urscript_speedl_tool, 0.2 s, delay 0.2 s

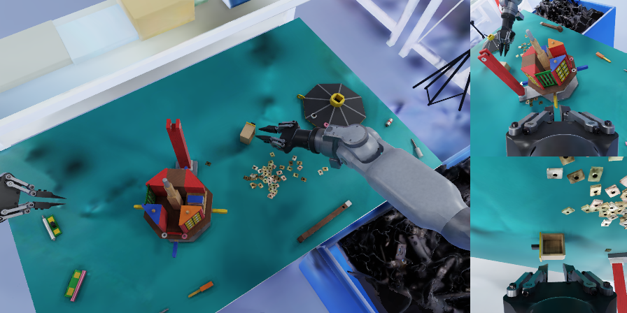R 73 833 496, -76 49 42, -44 7 -89, 24. L -365 661 228, 70 70 17, -10 32 -94, 10. Camera 906, 0 89 45, 100 0 0

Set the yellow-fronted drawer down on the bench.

speedl(in_tool([-0.001, 0.001, 0.001, 0.00, 0.00, 0.00]), a=5) # right
rq_move(176) # right
speedl(in_tool([0.000, 0.000, 0.000, 0.00, 0.00, 0.00]), a=5) # left
rq_move(229) # left
